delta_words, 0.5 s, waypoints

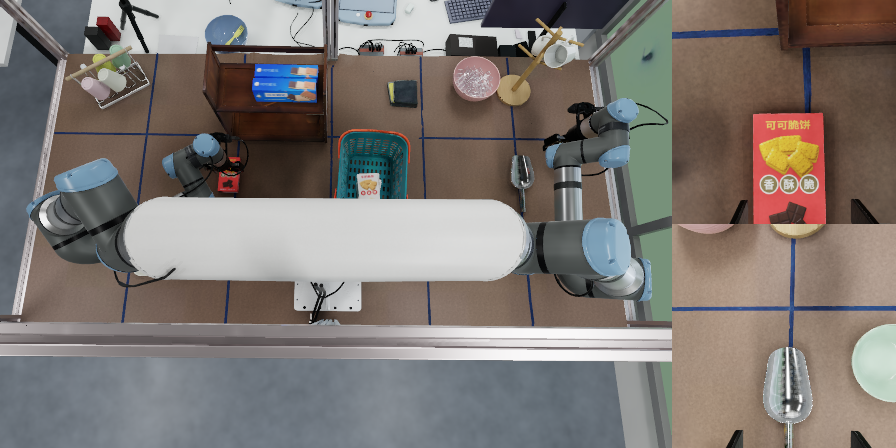R 817 1374 594, -13 99 3, 99 13 0, 87. L -428 1539 564, -2 100 6, 100 2 -4, 87. Camera 1611, 1 98 22, 100 -1 0

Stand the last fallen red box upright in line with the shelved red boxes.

L left 14 down 34 near 22 tipnear 32 ccw 1 open 1
